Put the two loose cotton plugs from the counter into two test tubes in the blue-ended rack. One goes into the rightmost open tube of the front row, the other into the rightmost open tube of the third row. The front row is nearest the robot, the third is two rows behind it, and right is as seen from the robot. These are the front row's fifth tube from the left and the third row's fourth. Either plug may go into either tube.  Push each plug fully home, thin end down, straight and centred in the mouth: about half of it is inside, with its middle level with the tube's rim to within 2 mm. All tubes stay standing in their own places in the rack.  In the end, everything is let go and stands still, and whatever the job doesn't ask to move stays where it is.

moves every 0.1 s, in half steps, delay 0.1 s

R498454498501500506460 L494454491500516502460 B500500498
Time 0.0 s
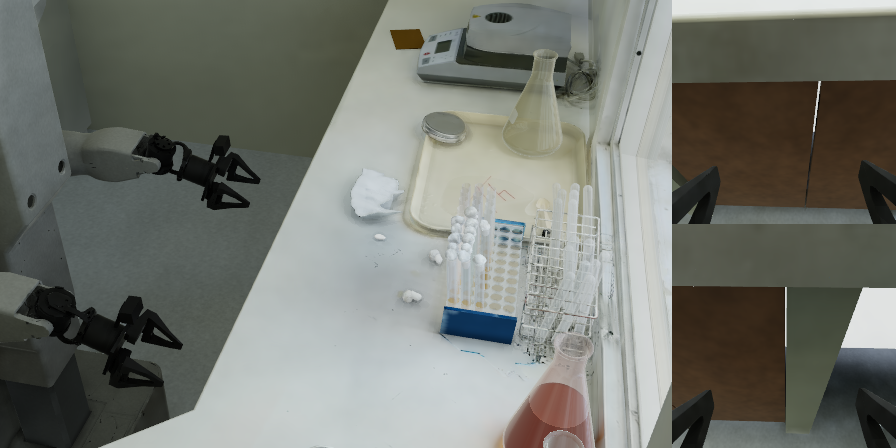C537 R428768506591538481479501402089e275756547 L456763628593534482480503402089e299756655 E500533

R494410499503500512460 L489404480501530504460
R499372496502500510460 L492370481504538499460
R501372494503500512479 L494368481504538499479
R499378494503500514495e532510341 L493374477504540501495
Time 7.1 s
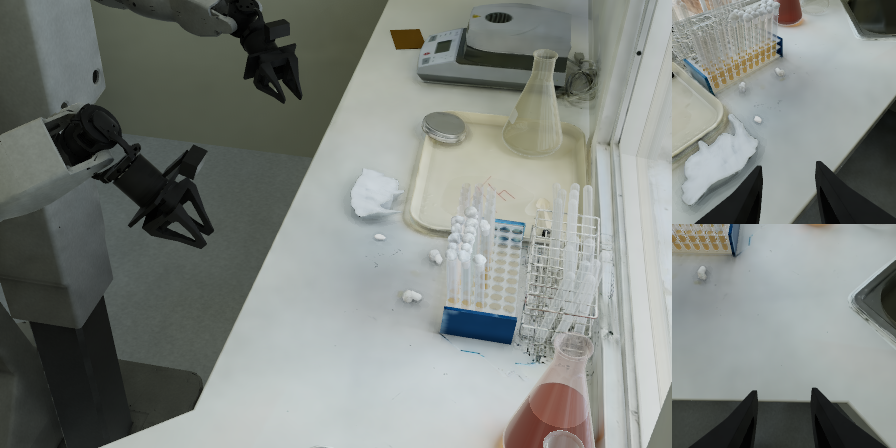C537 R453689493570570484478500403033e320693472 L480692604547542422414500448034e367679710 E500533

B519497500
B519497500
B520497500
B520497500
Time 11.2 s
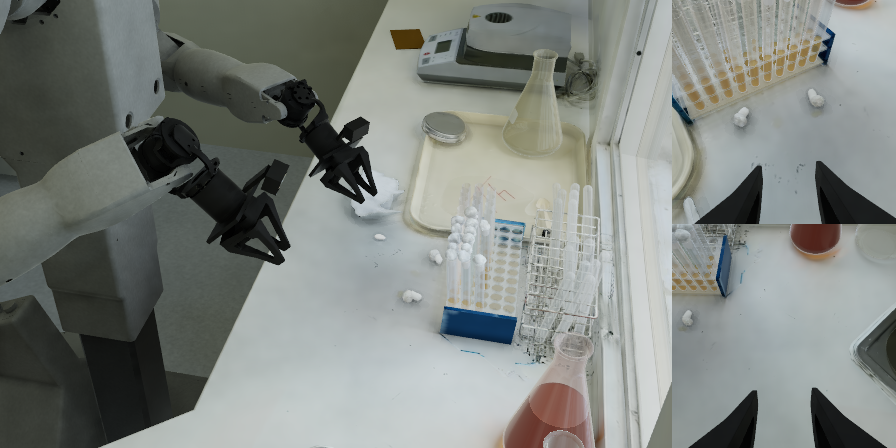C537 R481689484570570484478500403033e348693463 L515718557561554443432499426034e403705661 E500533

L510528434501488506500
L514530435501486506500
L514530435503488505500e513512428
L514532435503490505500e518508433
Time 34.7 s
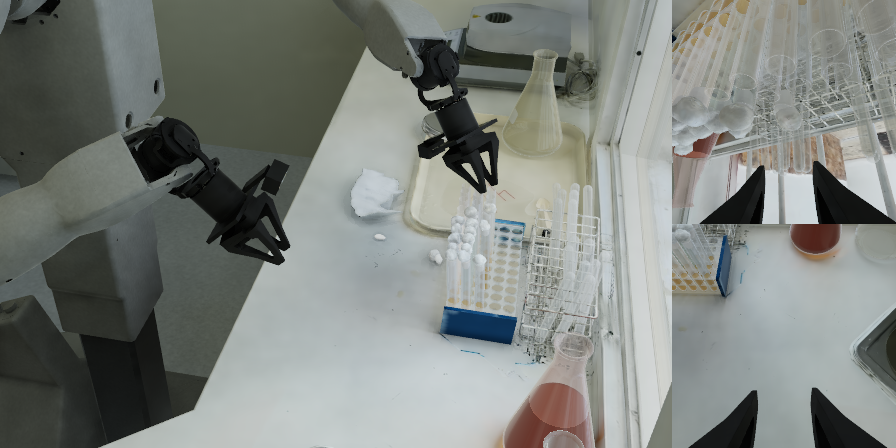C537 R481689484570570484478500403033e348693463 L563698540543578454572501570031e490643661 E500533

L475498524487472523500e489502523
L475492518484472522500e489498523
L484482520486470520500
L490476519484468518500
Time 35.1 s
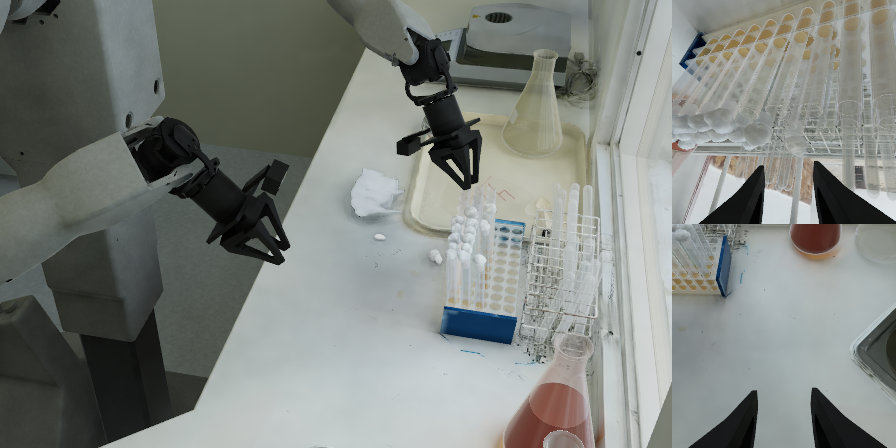C537 R481689484570570484478500403033e348693463 L557700544538582456555519582031e487646665 E500533

L482486520484470520500
L479494523486470521500
L480498523486470521500
L484494520484470522500
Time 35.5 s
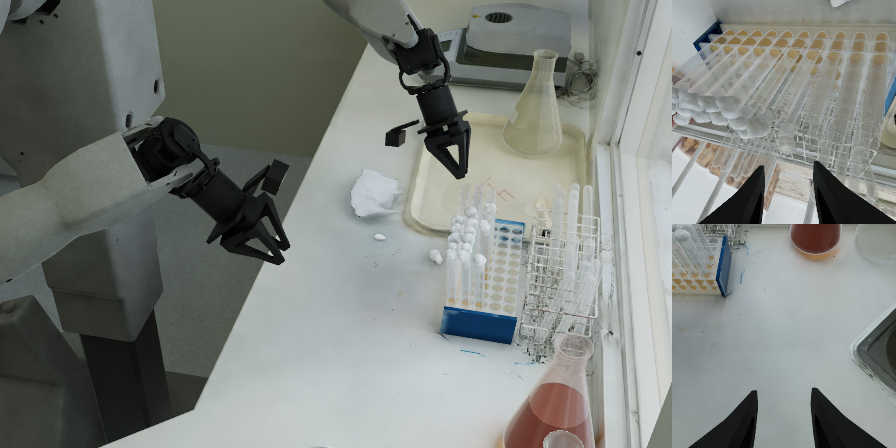C537 R481689484570570484478500403033e348693463 L553699548534583456532534588031e484648669 E500533

L484496522484470522500
L485500524486470521500
L487508523486468521500
L488508521486468521500
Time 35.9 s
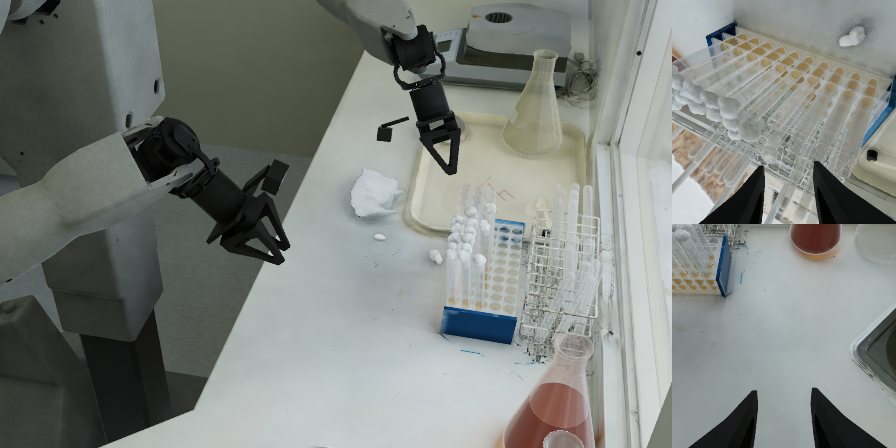C537 R481689484570570484478500403033e348693463 L549700552530583454507546588031e481651673 E500533

L490512521486470521500
L492514520486470521500
L496516519486468521500
L496518517486468521500
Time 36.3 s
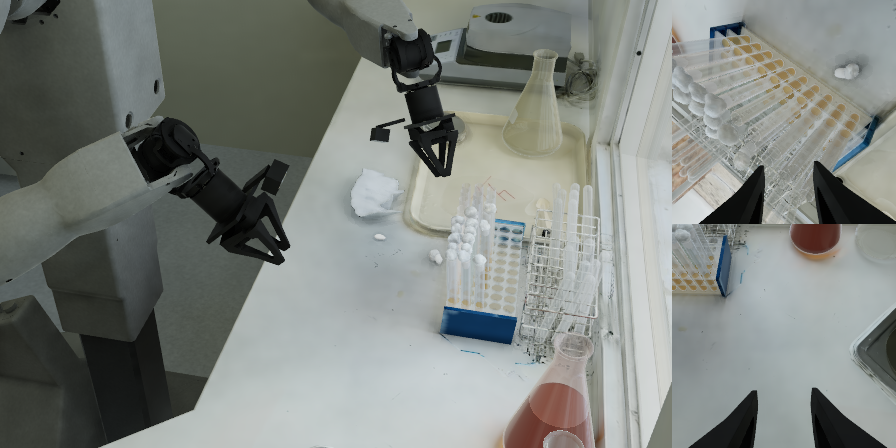C537 R481689484570570484478500403033e348693463 L546704555526583451481554582031e477654675 E500533

L497522515486468521500
L499522515486470521500e476528503
L501522514487470523500e478528501
L501526512487468523500
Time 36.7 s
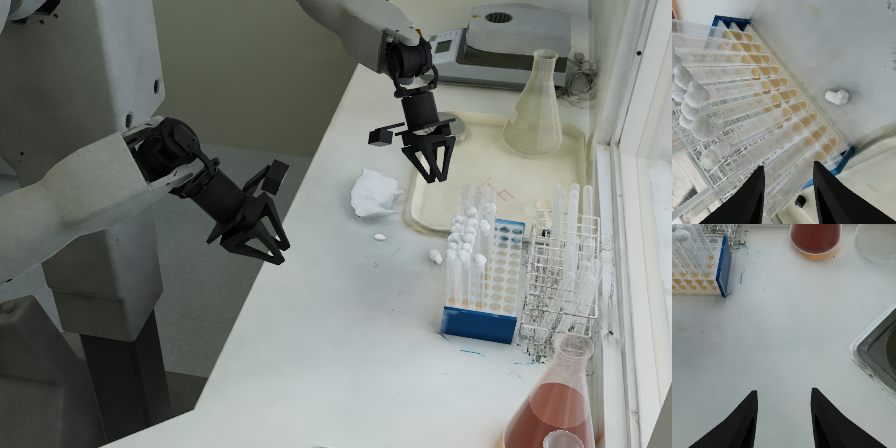C537 R481689484570570484478500403033e348693463 L544708557523582448456557570031e473659677 E500533

L498528509487470523500
L497524507487470523500
L502520508486468521500
L502520510486468521500
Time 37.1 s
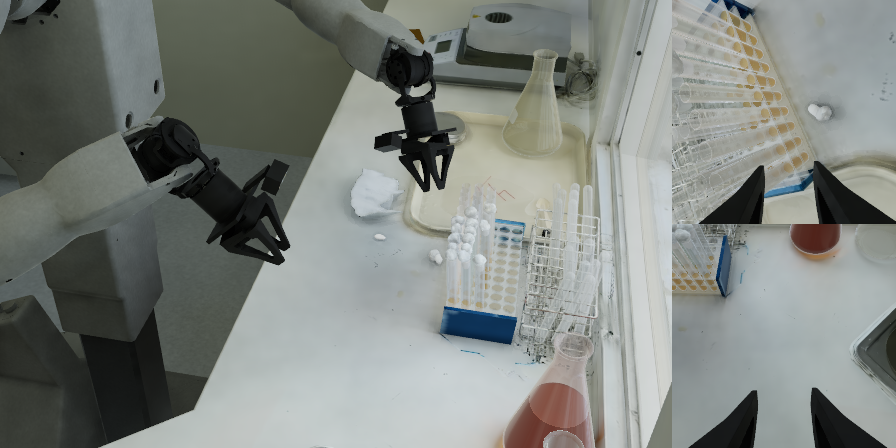C537 R481689484570570484478500403033e348693463 L543714560520581445433552553031e468664677 E500533

L500524508487470523500
L500526508487470523500
L500524508487470523500
L498524509487470523500
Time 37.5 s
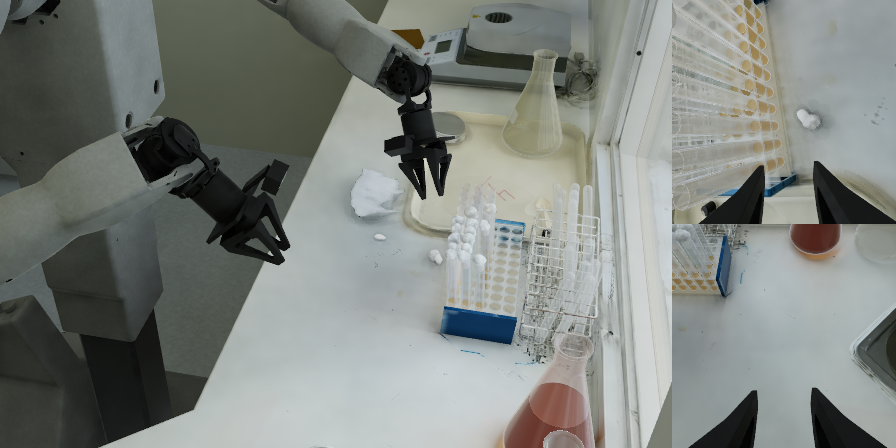C537 R481689484570570484478500403033e348693463 L543720561519579441416544532031e464669677 E500533

L500524508487468523500
L500526508487468523500
L499526504487470523500
L498526502487470523500
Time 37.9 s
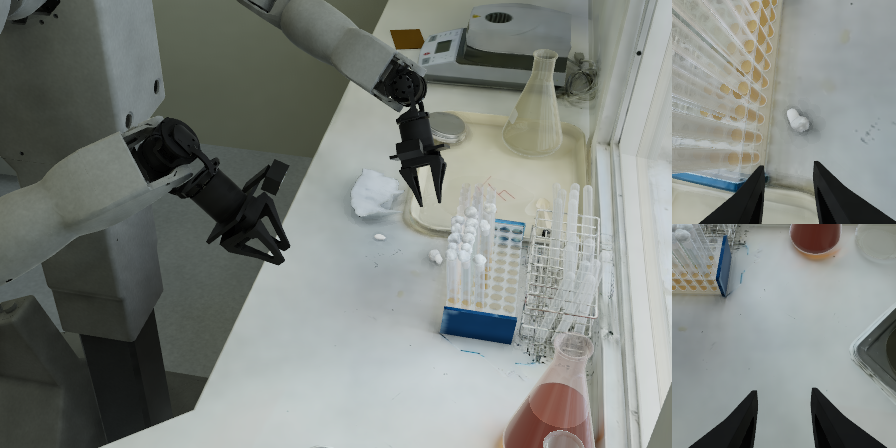C537 R481689484570570484478500403033e348693463 L543725563519576438405531509031e459675677 E500533

L498528500487470523500e469538480
L500528498487470523500e468538476
L499530494487470525500
L496530493487472525500
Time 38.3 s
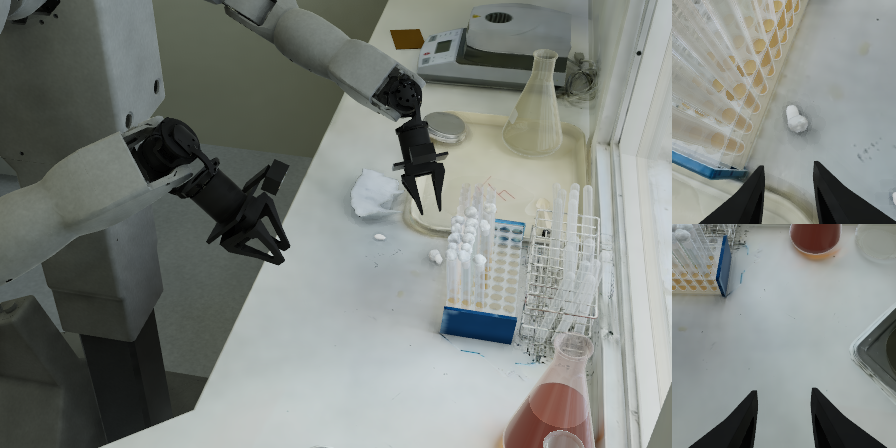C537 R481689484570570484478500403033e348693463 L543731564521573434402515486031e453681674 E500533

L501526487491480516500
L505522487496488509500
L505516485497494505500
L507508486498494502500
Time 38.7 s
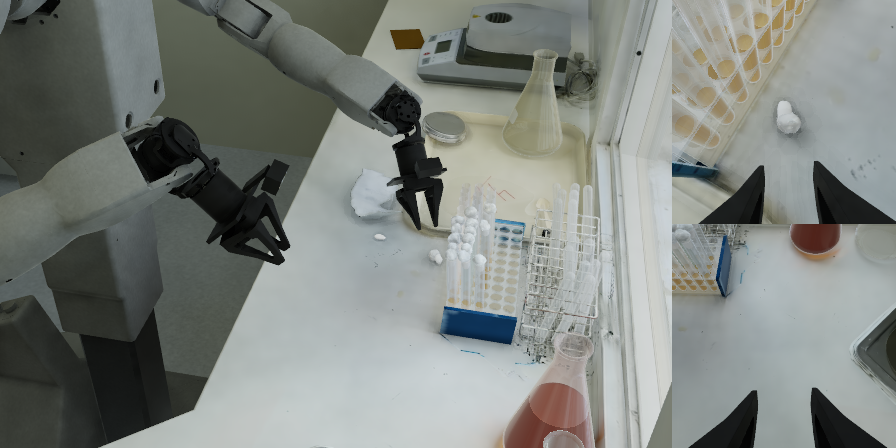C537 R481689484570570484478500403033e348693463 L542738561520571433404503474031e450687669 E500533

L508504490498494502500
L508502490498496502500
L509504494499496504500
L509504494498494502500
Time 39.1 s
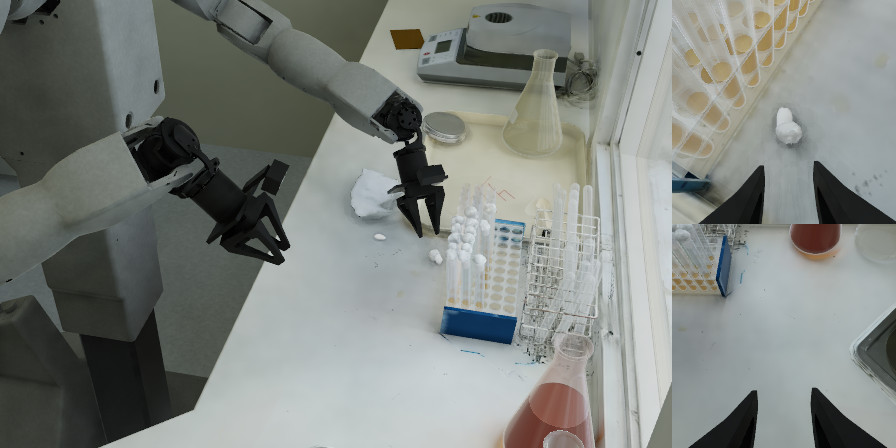C537 R481689484570570484478500403033e348693463 L543741560521571433404501472031e450688666 E500533

L509500494
L505494495
L506492499
L506492501
